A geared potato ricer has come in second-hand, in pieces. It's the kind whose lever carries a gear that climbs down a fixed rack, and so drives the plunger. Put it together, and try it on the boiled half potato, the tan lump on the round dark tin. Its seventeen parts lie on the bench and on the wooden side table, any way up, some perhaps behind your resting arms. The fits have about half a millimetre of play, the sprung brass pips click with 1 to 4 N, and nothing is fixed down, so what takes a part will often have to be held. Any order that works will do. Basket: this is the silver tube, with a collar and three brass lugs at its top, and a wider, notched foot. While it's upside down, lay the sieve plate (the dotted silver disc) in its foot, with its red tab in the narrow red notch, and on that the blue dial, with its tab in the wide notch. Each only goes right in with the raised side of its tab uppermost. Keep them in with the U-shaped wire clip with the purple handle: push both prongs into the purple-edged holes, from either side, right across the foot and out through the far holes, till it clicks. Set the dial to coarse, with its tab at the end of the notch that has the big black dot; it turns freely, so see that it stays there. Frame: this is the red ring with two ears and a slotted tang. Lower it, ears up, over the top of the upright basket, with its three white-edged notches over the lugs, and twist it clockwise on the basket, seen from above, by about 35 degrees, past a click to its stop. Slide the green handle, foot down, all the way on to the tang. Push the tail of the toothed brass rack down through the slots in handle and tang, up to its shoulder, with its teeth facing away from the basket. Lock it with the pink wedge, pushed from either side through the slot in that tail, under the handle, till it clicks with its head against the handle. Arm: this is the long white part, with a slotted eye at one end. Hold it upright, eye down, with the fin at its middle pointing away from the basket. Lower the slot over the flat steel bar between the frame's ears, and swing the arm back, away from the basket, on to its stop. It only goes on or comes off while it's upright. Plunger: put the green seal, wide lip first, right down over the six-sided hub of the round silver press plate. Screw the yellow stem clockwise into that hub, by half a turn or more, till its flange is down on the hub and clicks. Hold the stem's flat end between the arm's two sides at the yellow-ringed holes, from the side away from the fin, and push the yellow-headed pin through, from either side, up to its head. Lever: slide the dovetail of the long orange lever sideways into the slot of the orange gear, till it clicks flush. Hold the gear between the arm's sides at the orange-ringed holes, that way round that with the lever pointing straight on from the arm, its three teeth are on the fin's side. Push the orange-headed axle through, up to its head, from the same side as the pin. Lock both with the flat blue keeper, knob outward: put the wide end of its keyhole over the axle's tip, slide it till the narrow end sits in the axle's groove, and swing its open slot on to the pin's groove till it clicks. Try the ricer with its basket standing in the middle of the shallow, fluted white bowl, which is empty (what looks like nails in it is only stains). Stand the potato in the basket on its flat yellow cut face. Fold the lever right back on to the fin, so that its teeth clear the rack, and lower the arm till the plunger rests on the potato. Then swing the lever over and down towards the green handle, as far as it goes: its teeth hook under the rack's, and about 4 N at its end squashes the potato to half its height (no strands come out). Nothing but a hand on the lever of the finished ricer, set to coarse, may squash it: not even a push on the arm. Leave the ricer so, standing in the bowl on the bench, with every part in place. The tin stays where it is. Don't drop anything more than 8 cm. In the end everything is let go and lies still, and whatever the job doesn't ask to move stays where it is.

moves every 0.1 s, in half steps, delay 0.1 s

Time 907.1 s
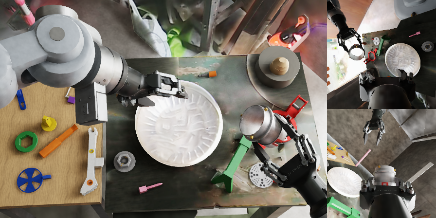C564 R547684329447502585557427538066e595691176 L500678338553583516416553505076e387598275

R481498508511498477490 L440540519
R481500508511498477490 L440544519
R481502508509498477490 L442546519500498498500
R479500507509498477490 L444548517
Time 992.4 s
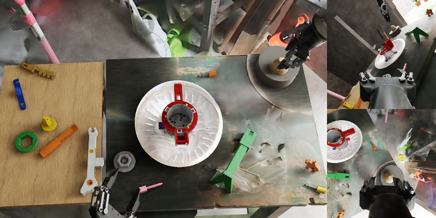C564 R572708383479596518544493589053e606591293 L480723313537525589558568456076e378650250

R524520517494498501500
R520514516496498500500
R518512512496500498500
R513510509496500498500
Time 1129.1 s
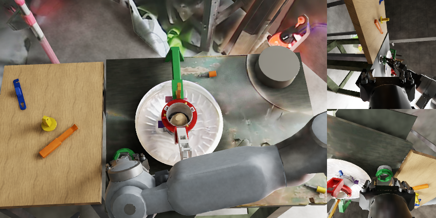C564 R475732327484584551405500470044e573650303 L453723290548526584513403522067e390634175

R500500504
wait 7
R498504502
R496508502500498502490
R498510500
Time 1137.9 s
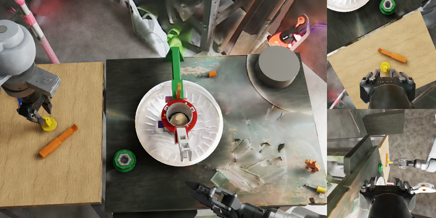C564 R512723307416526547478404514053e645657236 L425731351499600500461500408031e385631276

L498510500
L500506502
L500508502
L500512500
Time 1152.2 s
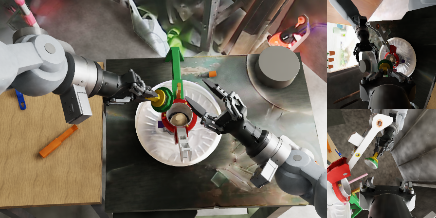C564 R515693355423468556546412513072e627675253 L496692350565573520430568479014e402578281

L523482526483480474490
L523484524483480474490
L519486522483480476490
L512490513490488485490
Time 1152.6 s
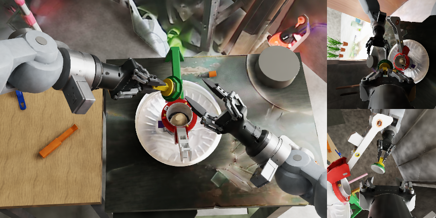C564 R515693355423468556546412512072e627675253 L501690354574564521447575461014e400582283

L512492513490492487490
L514492513488490483490
L510494513488490485490e486528504
L507494507493492489490e486524500
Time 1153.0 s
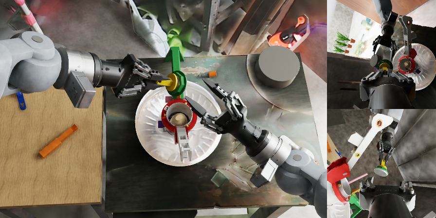C564 R515693355423468556546412512072e627675253 L502689356578558522457576452014e399586284

L509492509493492489490
L511494509490492487490
Re503492508 L511496509488492485490
Re503492508 L509496509490492485490
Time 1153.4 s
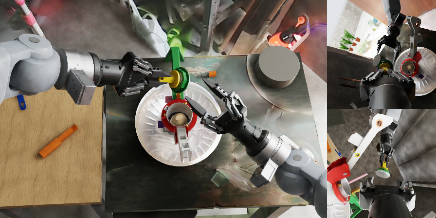C564 R515693356424468556546412512072e627675254 L504688358582553522466576444014e398589285

L505496505495496493490e490518499
R498502498 L500496502e489512495
R500502498 L502494504
hold
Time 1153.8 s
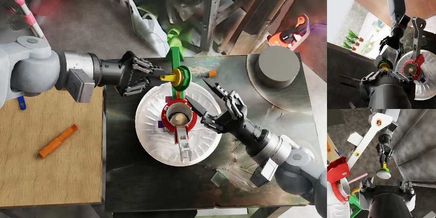C564 R515693355423468556546412512072e626675255 L505688358583551523470576442014e397591285

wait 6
R489498507502498516500
R478498515503498530500
R470504518503500528500
R478504519503502522500
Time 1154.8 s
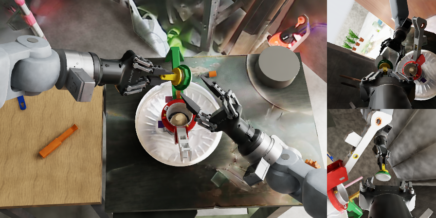C564 R511692357429455554559420511072e619680258 L505687358583550523470576442014e397592285

R484498518502502518500
R489502511501500510500
R489496511
R485500512
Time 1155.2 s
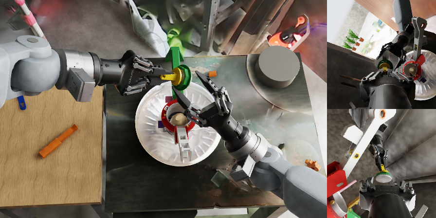C564 R509690360433448553566425509072e612684261 L505687358583550523470576442014e397592285

R485500510e494492517
R489496507e498490518
R494498503
hold
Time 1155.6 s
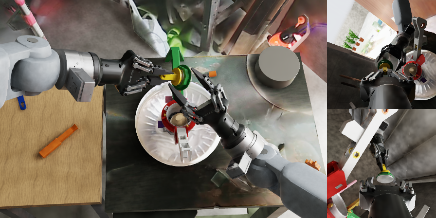C564 R507689361433449554565425510072e612683263 L505687358583550523470576442014e397592285

R498502500500500500460
R500500502500500500460
R498500500500500500460
R498502500500500500460
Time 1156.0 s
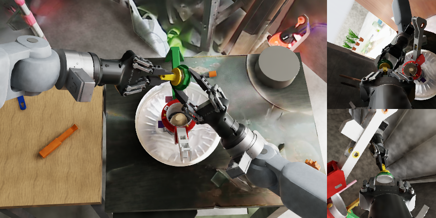C564 R507690361433449554565425510058e611683263 L505688358583551523470576442014e397592285

R498502500500500500460
R498502500500500500460
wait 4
L502498500497498512490
L502498502495496525490
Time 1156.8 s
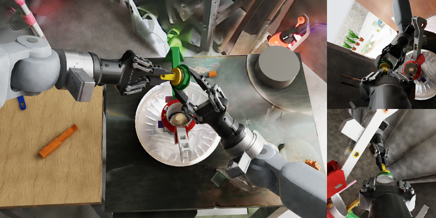C564 R507690361433449554565425510058e611683263 L504688359581553523468574441014e398589285

L504494502496496531490
L504494500496496531490
R500498500494494499490 L502494500508508521490
R500498500487488495490e525474511 L502496500521520512490
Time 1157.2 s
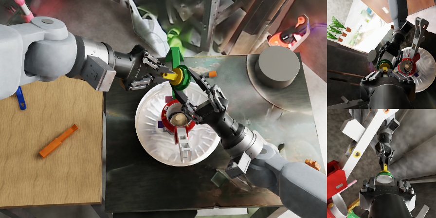C564 R507690361433449554566425512058e612682264 L505687359569568523454566441014e403582286

R500500498487486493490e530466513 L502498500525524507490
R500500496487486495490 L502498500527524507490e490510497
R498500496485486496490 L500500500527524507490e488512497
R500500498485486496490 L502500500525522505490
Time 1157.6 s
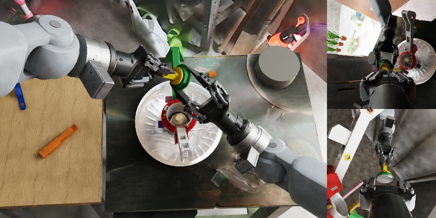C564 R507690361426457552561425526058e617677265 L505687359570568524442573464014e403581285

R500500498487486495490 L502498502525524507490
R500500498487486495490 L502498500525524507490
R500500498487488493490 L502498502525524507490
R500500498487488493490 L502500502525524505490
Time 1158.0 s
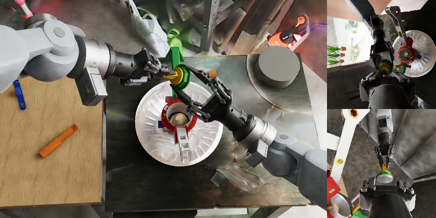C564 R507690361420465548556427539058e620672267 L505687359570567524433573489014e402582285

R500500496485486496490e516466516 L502500500527524505490
R500500496485486496490e514466518 L502498500527522507490
R500500498487486493490 L502498502525522507490
R500500498487486495490 L502498502525524507490
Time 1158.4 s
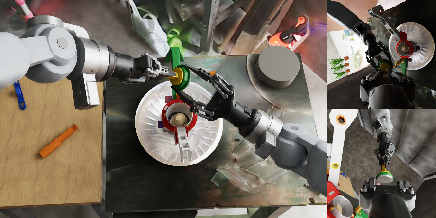C564 R507690361414472544549430552058e623667268 L505688359571567524430569515014e401583285

R500500498487486495490 L502498504527524505490e492512499
R500502498487486495490 L500500502527524505490e492512499
R502498500486486498490 L502496504527524505490
R504496504486488500490 L505494505527522507490
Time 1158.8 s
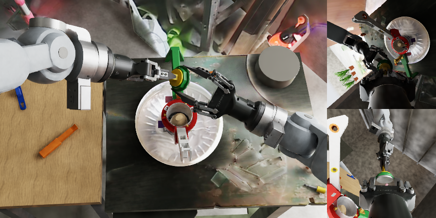C564 R506690360409480537540434564058e624668267 L505688358572566523431561540014e401585285

R504496504488490497490 L503496506527522507490
R502498502487488495490 L503496506527524507490
R500498502492492497490 L502496504516514502490
L501496506506504499490
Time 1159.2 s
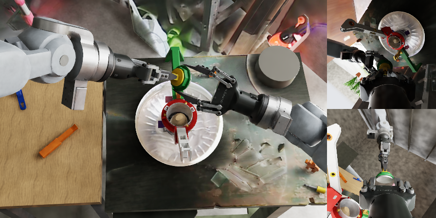C564 R507690361406484532535439572058e623671265 L505688359572565523436550559014e401584285

hold
hold
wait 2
R500502500494494499490 L500500502511510507490
R500502498489488495490 L500500500519520512490
